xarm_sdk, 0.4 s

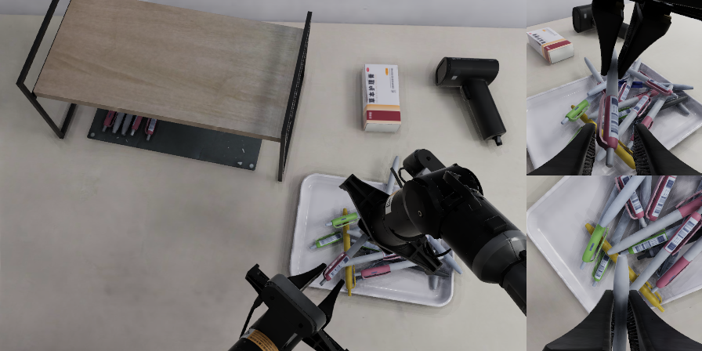R 300 -145 127, 14 15 -98, -65 -73 -21, 9. L 226 -81 126, 70 -62 -34, -66 -75 2, 26. Camera 81 0 877, 37 2 -93, 5 -100 0
right.set_servo_cartesian([300.3, -145.2, 126.6, -168.0, -0.1, -41.7])
right.set_gripper_position(79)
left.set_servo_cartesian([225.8, -80.7, 126.2, 177.4, -70.0, -38.7])
left.set_gripper_position(223)

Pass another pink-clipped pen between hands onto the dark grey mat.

right.set_gripper_position(0)
left.set_servo_cartesian([235.5, -87.4, 121.2, 179.4, -69.7, -41.2])
left.set_gripper_position(230)
